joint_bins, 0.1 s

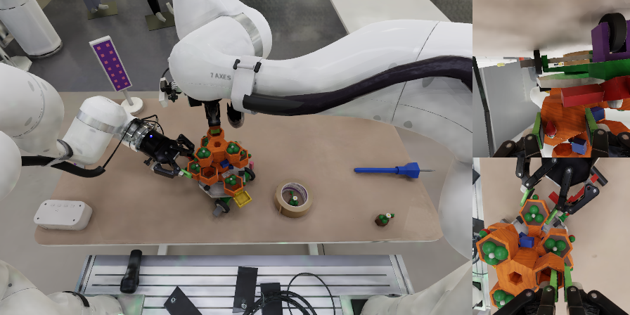R joints 39 16 11 -86 -3 101 -49, 429 68 216, -3 1 -100, 99 17 -3, 11. L joints -31 11 27 -132 -67 86 -32, 371 132 107, -43 -86 -26, 89 -45 0, 53. Camera -10 -1 721, 56 2 -83, 0 -100 -2

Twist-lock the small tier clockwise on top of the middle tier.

128 127 128 127 128 129 131 0 128 128 128 128 128 128 128 38
